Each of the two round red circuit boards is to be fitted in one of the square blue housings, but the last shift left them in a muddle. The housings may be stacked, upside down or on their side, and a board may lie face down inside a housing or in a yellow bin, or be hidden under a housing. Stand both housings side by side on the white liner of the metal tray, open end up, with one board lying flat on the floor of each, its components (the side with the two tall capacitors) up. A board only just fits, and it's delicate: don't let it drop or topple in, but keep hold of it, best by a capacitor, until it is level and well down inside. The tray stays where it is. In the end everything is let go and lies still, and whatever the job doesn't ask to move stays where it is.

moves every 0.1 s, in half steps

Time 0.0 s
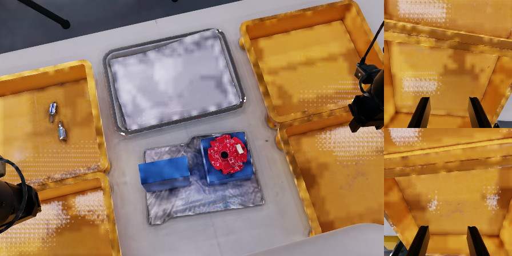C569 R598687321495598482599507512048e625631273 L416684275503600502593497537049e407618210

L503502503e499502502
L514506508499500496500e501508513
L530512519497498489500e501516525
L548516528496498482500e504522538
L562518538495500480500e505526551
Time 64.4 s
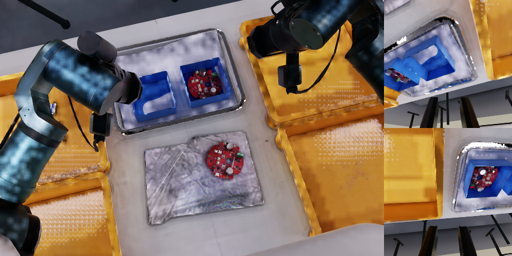C569 R543675366478592532405488471027e599634300 L461678342505592539403496522028e427632262

R512498503
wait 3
L504500499e502500501
L517502498501510502500e505500503
L535504499500522506500e510500509
L554504498500530508500e516500517
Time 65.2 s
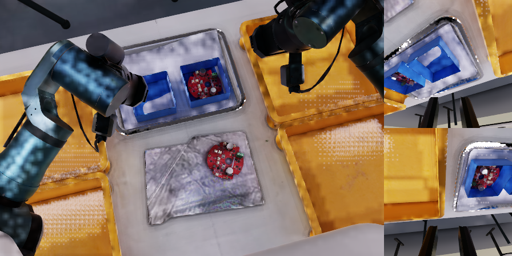C569 R544675367478592532405487471027e600633299 L464679342506592538405494530028e428632263

L568506495502540509500e520500520
L579508492501548513500e523500523
L590508487502556515500e528498528
L598510483504564518500e531496529
L602512476504568518500e533494532
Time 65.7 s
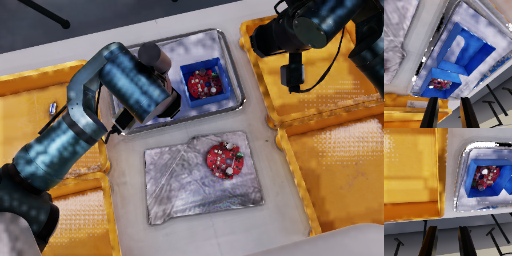C569 R544675367478592533405487471027e600633299 L487682338511593535436480574028e435631270

L606510468505574520500e537492533
L603512464506578524500e541490534
L603514457508580525500e543488534
L596518451507584527500e543486532
L587520447507586529500e544484530
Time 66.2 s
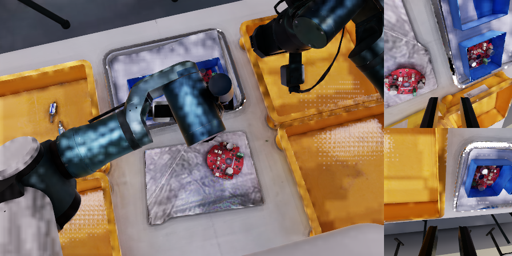C569 R544675367478592533405487471027e600633299 L512686327513594531510468594028e445628278

L577520444509584529500e544484528
L565524443509584529500e543482526
L557526443508584531500e543480524
L544526446510582532500e542480522
L532526449508578531500e538480519
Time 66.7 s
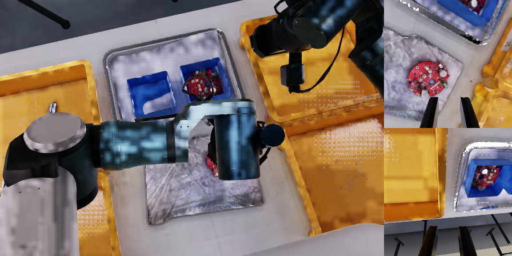C569 R544675367478592533405487471027e600633299 L525692314509595529576474560028e456624285

L521528452508574531500e537480518
L513526458509570529500e535480516
L506524464507564529500e532482513
L502522471505556526500e530484510
L497520474504550524500e527486509
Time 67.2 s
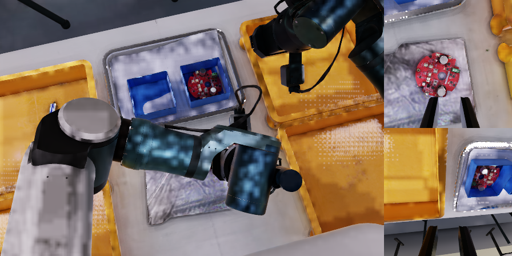C569 R544675367478592533405487471027e600633299 L527699304501595532600500497028e464619288

L493518481504542522500e523486506
L496514484504532516500e519490505
L497508489501524511500e514492504
L500504494500514506500e508496502
L503502495e506500500
